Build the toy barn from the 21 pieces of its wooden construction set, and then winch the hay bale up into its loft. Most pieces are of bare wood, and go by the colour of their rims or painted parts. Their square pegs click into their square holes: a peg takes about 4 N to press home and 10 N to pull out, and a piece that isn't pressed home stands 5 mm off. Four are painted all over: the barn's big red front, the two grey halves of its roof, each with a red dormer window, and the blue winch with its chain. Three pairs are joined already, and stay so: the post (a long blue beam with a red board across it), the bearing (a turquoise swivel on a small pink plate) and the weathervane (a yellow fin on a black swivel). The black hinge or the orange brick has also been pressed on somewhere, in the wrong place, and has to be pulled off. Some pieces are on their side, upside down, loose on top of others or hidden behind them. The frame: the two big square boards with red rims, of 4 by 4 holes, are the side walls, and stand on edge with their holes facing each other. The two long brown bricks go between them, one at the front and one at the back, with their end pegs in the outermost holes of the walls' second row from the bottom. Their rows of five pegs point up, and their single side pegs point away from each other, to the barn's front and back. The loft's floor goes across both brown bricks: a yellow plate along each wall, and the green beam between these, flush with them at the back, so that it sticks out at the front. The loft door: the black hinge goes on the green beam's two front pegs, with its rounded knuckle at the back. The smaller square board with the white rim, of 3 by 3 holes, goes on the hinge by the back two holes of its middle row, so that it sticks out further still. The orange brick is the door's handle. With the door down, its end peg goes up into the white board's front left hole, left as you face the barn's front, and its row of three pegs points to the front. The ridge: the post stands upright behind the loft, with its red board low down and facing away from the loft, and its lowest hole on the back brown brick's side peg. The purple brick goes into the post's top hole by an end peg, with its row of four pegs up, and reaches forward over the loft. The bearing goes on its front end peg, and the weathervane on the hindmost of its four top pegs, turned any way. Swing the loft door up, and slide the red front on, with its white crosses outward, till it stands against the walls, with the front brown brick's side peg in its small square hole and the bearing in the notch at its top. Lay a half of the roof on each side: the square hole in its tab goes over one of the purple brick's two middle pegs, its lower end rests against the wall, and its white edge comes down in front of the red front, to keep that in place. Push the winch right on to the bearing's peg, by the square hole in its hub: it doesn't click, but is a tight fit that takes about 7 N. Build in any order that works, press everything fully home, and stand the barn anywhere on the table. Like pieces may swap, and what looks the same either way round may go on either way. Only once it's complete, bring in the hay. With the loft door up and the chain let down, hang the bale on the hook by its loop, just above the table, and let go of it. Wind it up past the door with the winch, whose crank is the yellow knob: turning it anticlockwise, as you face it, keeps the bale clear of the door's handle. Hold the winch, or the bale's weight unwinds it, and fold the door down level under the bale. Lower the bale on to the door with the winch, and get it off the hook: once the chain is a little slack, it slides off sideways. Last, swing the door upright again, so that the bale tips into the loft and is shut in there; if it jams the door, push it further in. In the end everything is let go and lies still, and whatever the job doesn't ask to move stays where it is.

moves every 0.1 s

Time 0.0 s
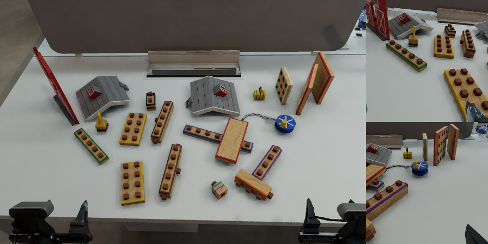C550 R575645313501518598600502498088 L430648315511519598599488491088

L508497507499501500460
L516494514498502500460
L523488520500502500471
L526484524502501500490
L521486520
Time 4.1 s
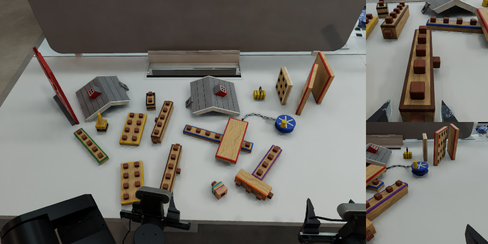C550 R575645313501518598600502498088 L483670331522523595598498478044

L504503510
L503503509
L503502508
L503502508
L503502507500501500500
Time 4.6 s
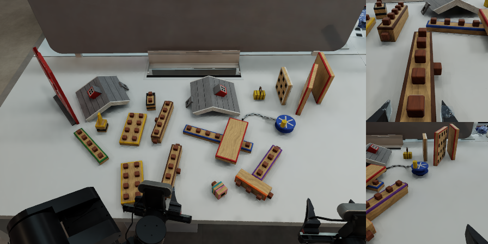C550 R575645313501518598600502498088 L483671335522523595598498478044

L503502507
L503502505
L502501503
L502501501
hold
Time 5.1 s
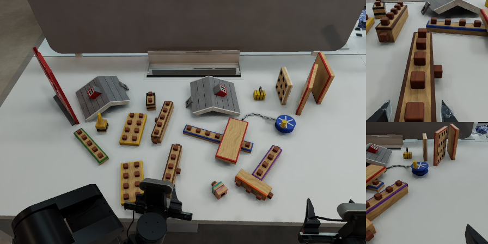C550 R575645313501518598600502498088 L484671337522523595598498478044

hold
hold
L501500500500501500460
L501500500500500500460
L500500500500500500470
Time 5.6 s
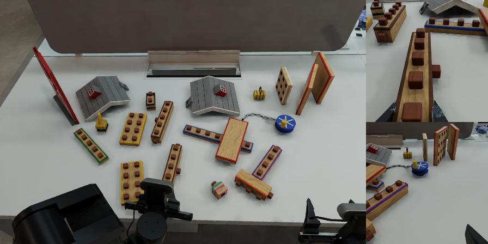C550 R575645313501518598600502498088 L484671337523523595597498477031

L500500500500500500470
L500500500500500500470
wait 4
R502488503498502501460
R505477506497503501460
R508459514497506502473
R508453521496507502492
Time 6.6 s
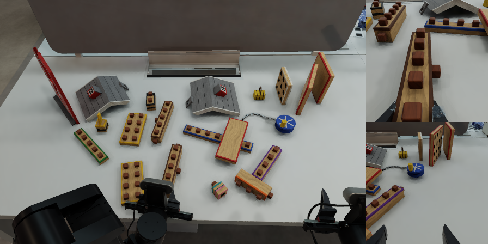C550 R577636316506525597600502493047 L484671337523523595597498477031

R510452532496508502500
R509457539496507503500
R507469539497506503500
R506477536498506502500
R506481534498505501500
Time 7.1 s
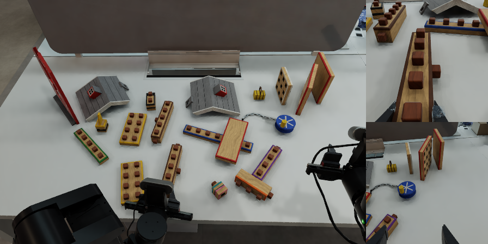C550 R580622334514534593599503483047 L484671337523523595597498477031

R504485521500503501500
R504490522500503501500
R505491531499504501500
R506490537498505501500
R504491523500504501500
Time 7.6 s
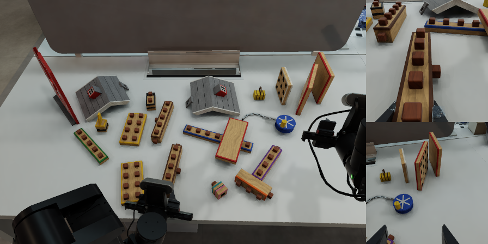C550 R582619347519539590598503478047 L484671337523523595597498477031

R504495522500504501500
R505498531499504501500
R505499537499504501500
R504497523500503501500
R504499523500503501500
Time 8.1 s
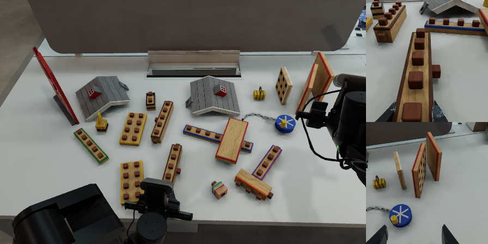C550 R584620360523542588596503473047 L484671337523523595597498477031

R505502530500504501500
R506508535499504501500
R505502522500503501500
R505502522501503501500
R505506528500504500500
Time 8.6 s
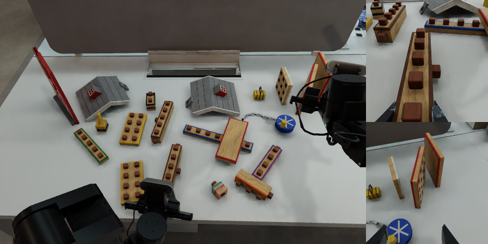C550 R586624373526545585595503469047 L484671337523523595597498477031

R506514533498504500500
R504506520500503500500
R505507518500503501500
R506511525500504501500
R506519530499504501500
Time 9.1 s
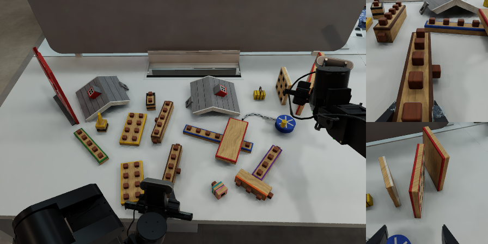C550 R588633386530549582594502465047 L484671337523523595597498477031

R504510518500503500500
R505508518501503500500
R507510522501503500500
R507516522500503500500
R505513517500503500500
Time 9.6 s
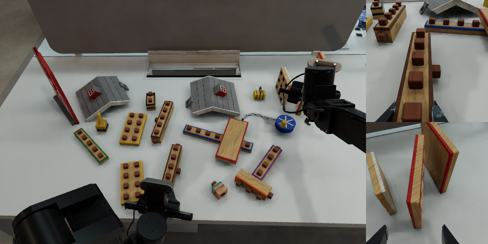C550 R590642395533551579592500461047 L484671337523523595597498477031

R504507514
R505504512501502500500
R504503511
R504502508
R503502506
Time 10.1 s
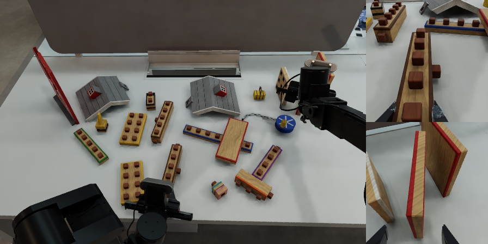C550 R591647400534552578592500460047 L484671337523523595597498477031

R503501506501502501500
R503500507
R503501506
R503501504
R503498502
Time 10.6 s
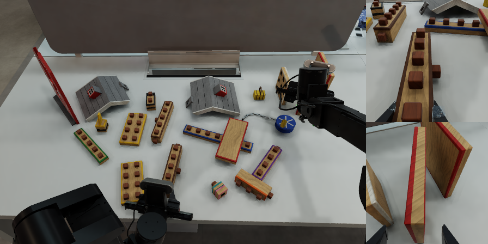C550 R592649402535552578591500459047 L484671337523523595597498477031

R502495502
R501494502
R501495501
R501496501
R501496501
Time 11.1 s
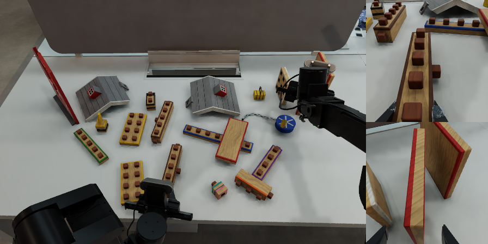C550 R592648402535552578591501459047 L484671337523523595597498477031

R501497501
R501498500
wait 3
R504503507
R507506513
R507510514
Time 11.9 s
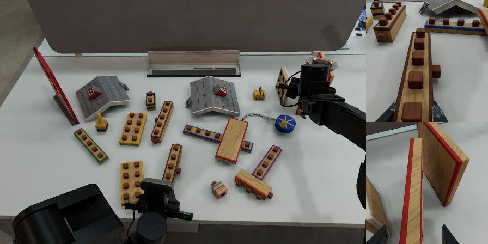C550 R595648405536550579590502457047 L484671337523523595597498477031

R503509508499500499500
R501507507
R502506507
R502507507
R502508506
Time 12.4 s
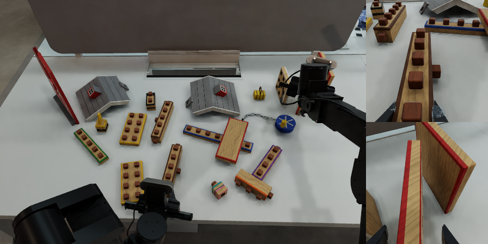C550 R596650409537550579590502457047 L484671337523523595597498477031

R502507506
R503508505
R501508505
R499507503
R498506501
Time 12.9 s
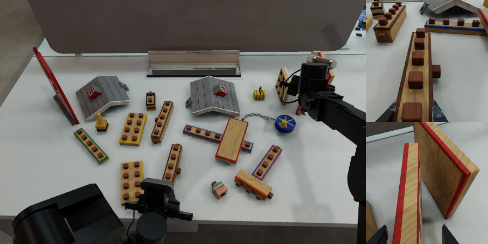C550 R598651411537549578590502456047 L484671337523523595597498477031

R498505500
R498505500
R499504499
R499502500
hold
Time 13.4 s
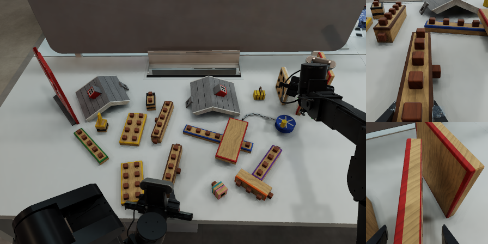C550 R597653411536551578590501457047 L484671337523523595597498477031

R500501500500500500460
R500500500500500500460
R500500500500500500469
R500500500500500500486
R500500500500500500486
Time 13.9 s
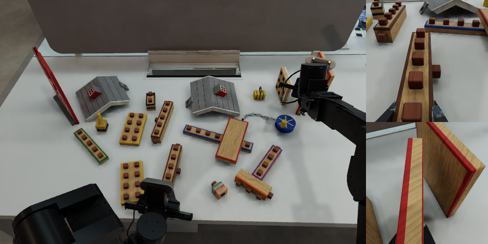C550 R597653411536551578590501457015 L484671337523523595597498477031

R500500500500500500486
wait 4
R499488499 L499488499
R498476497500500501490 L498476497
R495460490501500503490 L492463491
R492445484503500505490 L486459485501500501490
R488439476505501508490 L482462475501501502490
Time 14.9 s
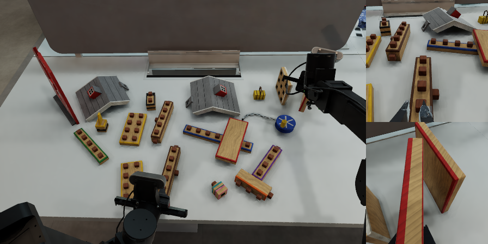C550 R596641406534554577590503457015 L481656333524521595597497476006

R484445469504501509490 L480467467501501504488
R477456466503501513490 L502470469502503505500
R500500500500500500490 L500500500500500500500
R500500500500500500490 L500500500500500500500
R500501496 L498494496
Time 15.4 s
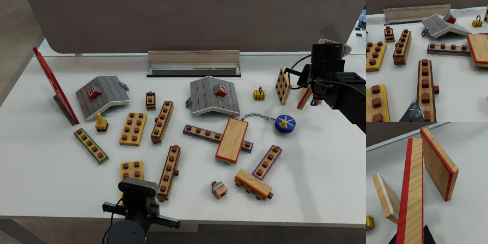C550 R592633399530557576590510457015 L479648325527519594596499473000

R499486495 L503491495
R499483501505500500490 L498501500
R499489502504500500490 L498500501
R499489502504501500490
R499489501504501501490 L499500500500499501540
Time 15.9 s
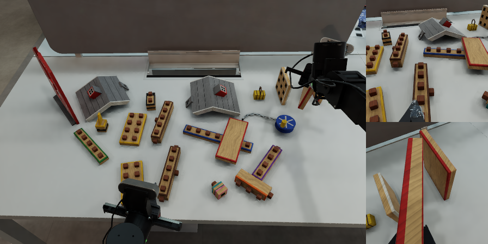C550 R591631398530556577590511457015 L480647324528519594596499472005

R500491501 L499500501500499500540
R501494501 L501510500499499500536
R501498500 L503522498498499500516
L501529497498498500505
L500527497
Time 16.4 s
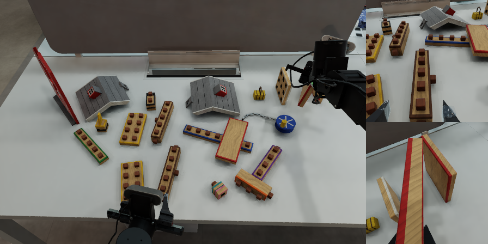C550 R591629399530555578589512457015 L480656324525523594597501474047

L499522498499498498500
L499514498500498498500
L498512499
L498512501
L498509501500499498500
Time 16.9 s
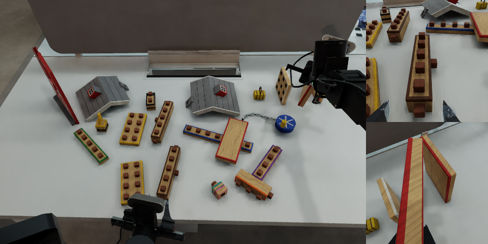C550 R591629399530554578589512457015 L480664323524523594597500476047

L499507501
L498507501
L498507501499499500500
L499507501
L498508501
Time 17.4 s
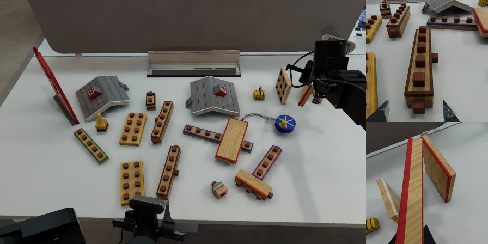C550 R591629399530554578589512457015 L480668324523524594597500477047

L498505500
hold
hold
hold
hold
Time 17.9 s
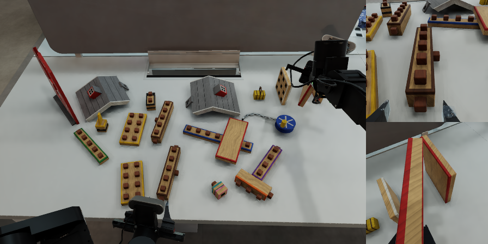C550 R591629399530554578589512457015 L479668324522524594597500477047

hold
hold
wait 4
L502502510
L504504517
L504504518
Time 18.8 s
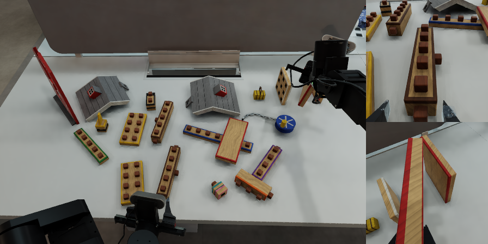C550 R591629399530554578589512457015 L480670328522524594597499477047

L503502511
L503501509500501500500
L503502509
L502502509
L502501508
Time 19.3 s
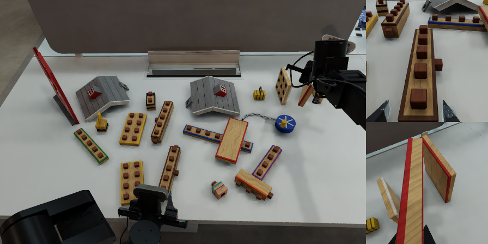C550 R591629399530554578589512457015 L481671333523525594597498477047

L502501508
L502502508
L502501508501500500500
L502500506
L501499503
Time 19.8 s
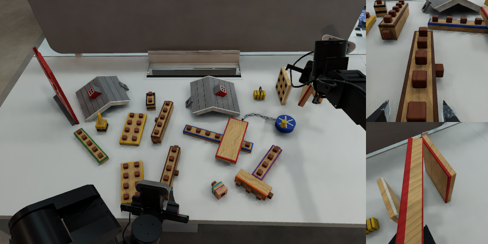C550 R591629399530554578589512457015 L482672336523524594597498477047

hold
hold
hold
L500499500500500500460
L500500500500500500460
L500500500500500500468
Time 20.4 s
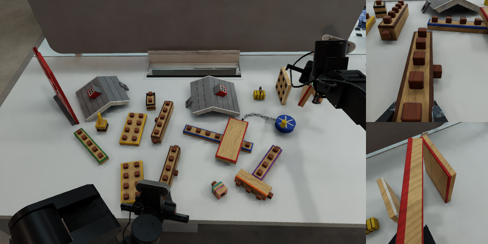C550 R591629399530554578589512457015 L482672336523524594597498477031

L500500500500500500470
L500500500500500500470
L500500500500500500470
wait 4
R492490500500500504490 L498488499
R485480499501500509490 L496476498500499501490
R477477497501500514490 L493468493
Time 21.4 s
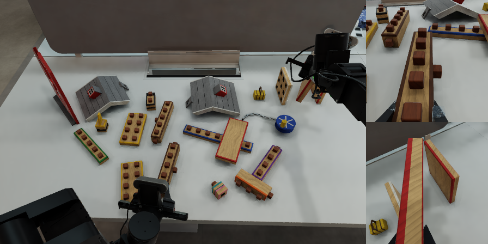C550 R589623399528555579588519456015 L481665335523524594597498477031

R473483494499500516490 L489469488
R475488493498500515490 L487474487
R476494493498500515490 L489476483501501502490
R476499492498501516490 L488477477
R475501492498501515490 L489477476501501502490
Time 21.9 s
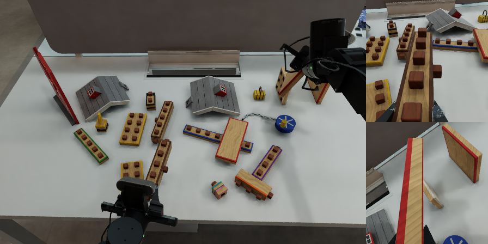C550 R578619396517560578580538454015 L476651327524522594597499475031

R475500492498501515490 L504478481502502502490
R476500492498501516490 L518480485503502503490
R476500491498501516490 L527478487504503503490
R476501491497502515490 L527476488504502502490
R475501490497502515490 L527478488504502501490
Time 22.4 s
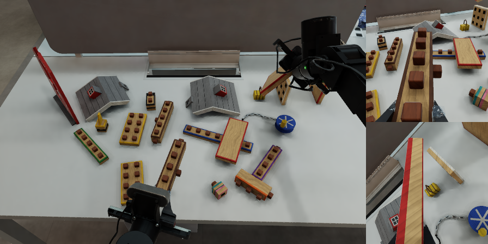C550 R568619393505564577568554450015 L486641319530518594595504469031

R476502489496502515490 L527479487504502501490
R484502493497501510490 L516487492
R485503492496501510490 L515486491502501501490
R482501490496502512490 L520482487503501501490
R476501488495502515490 L527477483504502500490
